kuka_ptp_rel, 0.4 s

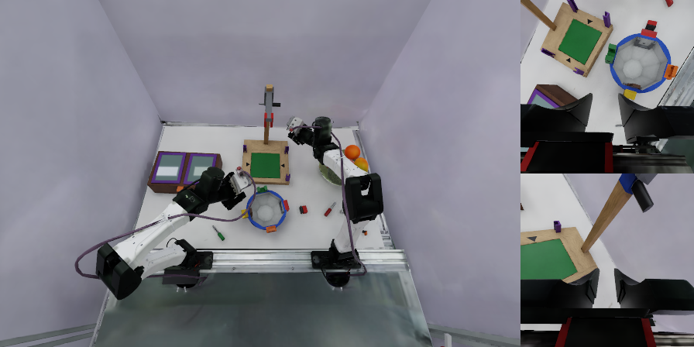R joints 11 106 78 10 -30 -44, 530 -139 216, 71 64 -29, 67 -51 54, 34. L joints -38 60 48 -27 13 22, 229 101 182, 45 -64 -62, -87 -47 -14, 56. Camera -132 25 973, 50 -2 -87, -1 -100 2

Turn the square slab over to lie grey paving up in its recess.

R: PTP_REL {A1 -1.09, A2 0.61, A3 2.61, A4 -5.70, A5 -2.29, A6 5.18}
R: GRIP(33.5)
L: PTP_REL {A1 2.19, A2 -6.37, A3 -9.85, A4 1.33, A5 8.45, A6 5.14}
L: GRIP(56.3)
